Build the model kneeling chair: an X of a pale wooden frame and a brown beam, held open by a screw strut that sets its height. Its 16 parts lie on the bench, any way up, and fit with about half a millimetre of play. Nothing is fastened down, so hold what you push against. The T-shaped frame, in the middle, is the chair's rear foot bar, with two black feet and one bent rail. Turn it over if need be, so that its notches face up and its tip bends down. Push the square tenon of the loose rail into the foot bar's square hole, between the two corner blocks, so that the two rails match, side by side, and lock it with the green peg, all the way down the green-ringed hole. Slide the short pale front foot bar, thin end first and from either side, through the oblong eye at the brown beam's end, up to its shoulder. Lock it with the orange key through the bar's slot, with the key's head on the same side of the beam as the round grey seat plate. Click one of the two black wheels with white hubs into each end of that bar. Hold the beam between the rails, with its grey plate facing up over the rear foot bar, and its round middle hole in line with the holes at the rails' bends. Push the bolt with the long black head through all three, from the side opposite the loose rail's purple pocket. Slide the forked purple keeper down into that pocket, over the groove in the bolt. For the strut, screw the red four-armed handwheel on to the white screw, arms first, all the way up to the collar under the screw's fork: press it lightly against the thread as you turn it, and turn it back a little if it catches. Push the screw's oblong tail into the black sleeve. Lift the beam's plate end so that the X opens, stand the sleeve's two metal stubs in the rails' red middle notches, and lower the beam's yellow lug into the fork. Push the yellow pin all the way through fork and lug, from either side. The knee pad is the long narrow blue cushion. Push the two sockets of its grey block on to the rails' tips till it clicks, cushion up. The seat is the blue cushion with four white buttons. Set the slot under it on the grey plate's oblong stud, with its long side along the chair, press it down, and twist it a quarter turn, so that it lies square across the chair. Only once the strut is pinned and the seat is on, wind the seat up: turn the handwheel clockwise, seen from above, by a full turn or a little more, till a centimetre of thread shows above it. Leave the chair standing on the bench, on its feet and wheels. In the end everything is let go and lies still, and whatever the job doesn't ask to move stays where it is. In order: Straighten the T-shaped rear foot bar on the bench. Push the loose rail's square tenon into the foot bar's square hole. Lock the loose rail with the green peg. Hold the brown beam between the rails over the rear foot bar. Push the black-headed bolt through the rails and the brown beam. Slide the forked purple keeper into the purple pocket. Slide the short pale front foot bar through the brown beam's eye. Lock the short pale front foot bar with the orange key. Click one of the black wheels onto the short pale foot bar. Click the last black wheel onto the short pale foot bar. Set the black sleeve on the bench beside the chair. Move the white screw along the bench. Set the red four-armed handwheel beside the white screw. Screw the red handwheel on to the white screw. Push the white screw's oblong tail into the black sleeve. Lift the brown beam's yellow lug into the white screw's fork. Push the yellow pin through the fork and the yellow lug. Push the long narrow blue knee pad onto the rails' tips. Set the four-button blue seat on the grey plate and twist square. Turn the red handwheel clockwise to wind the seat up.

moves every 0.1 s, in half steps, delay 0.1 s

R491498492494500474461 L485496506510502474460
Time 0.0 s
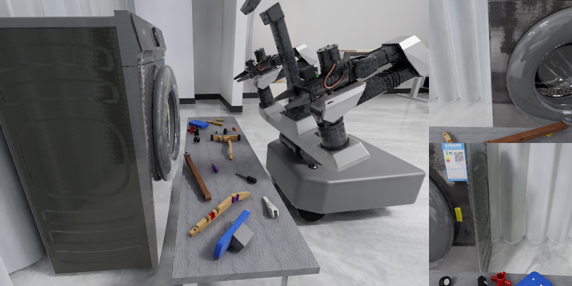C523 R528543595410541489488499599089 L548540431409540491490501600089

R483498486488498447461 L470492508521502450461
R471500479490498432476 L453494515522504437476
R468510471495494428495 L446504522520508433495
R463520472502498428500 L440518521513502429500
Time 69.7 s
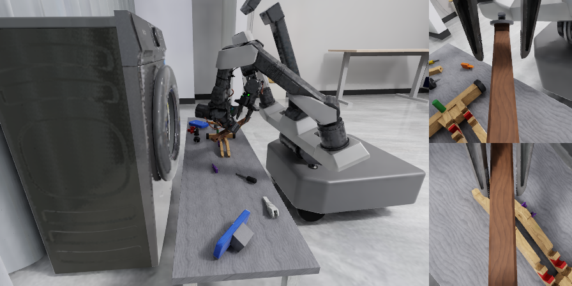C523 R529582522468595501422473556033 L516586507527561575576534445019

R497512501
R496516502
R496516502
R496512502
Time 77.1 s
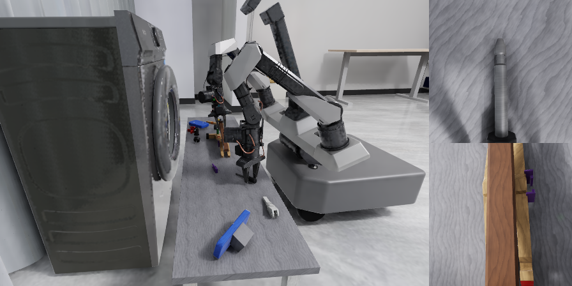C523 R508597538515598485401514496020 L532615442502600498575500566038

L495502502
L496500500
L497500501
hold
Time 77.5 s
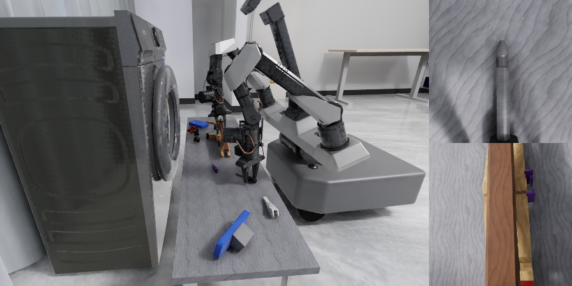C523 R508597538515598485401514496020 L531615442502600498575500566038

L500500500499500502462
L500500500499500502462
L502500501500500500478
L503500499500500500484
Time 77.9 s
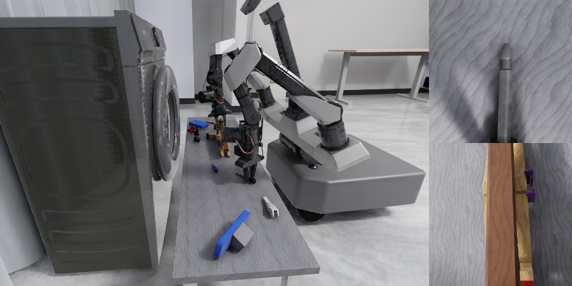C523 R508597538515598485401514496020 L531615442501600498575501566017

L503500499500500500484
L503500499500500500484
hold
hold
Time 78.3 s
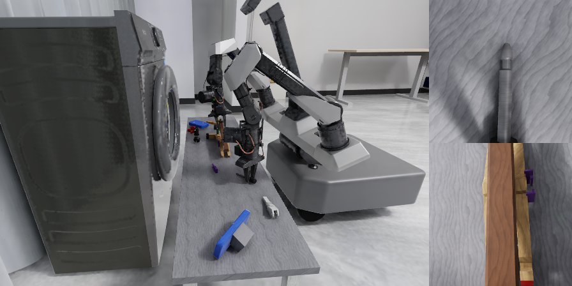C523 R508597538515598485401514496020 L531615442501600498575501566017

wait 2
L501474503
L503448506500498500490
L497444537510484506490
L494454568519474511490
L509470594527468509490
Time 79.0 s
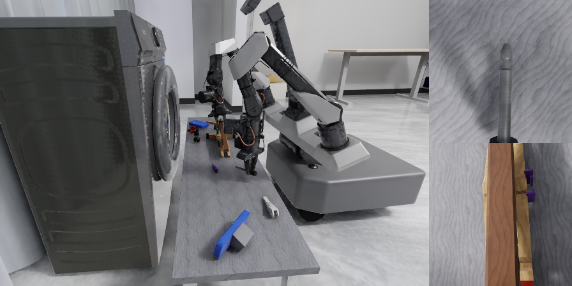C523 R508597538515598485401514496020 L531608446499600502568499573017

L516480610532464504490
L520482615536464497490
L518480614537464496490
L511476614536464493490
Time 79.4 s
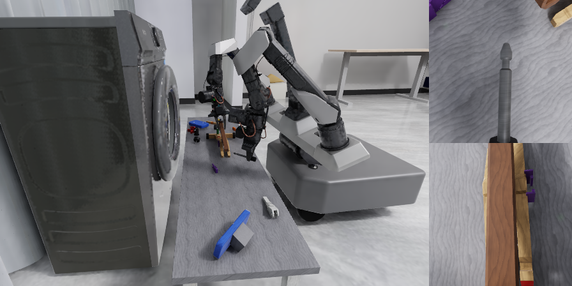C523 R508597538515598485401514496020 L534603471493596527540478589017

L506474616537466491490
L497470615539468488490
L491466614539468483490
L491458610538470478490
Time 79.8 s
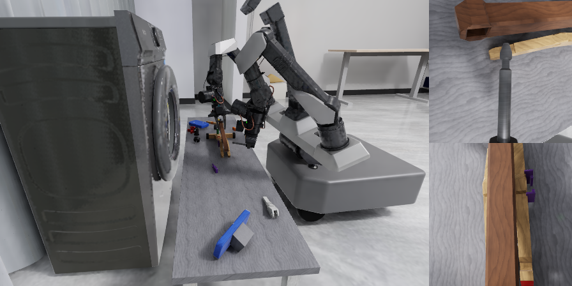C523 R508597538515598485401514496020 L535597493493586550510451587017

L495452610540474474490
L497470567524488486490
L498490524505500498490
hold
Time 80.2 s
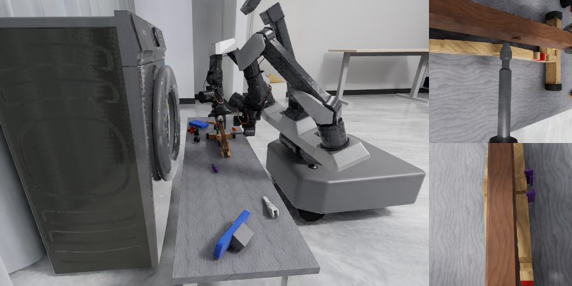C523 R508597538515598485401514496020 L534591507496577563495437577017

hold
hold
hold
R500506500499500486490 L503510515
R501510503501502470490 L505524528
